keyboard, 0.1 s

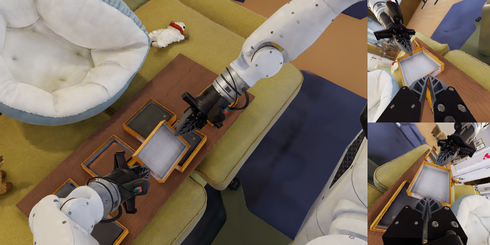R -10 851 536, -70 58 -41, -68 -72 15, 0. L -98 849 412, 44 64 63, 17 63 -76, 0. Camera 974, 0 83 55, 100 0 0

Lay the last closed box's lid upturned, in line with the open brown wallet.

R> a8 f1 s7 e1 l3 L> a7 f1 s7 k4 q1 l1
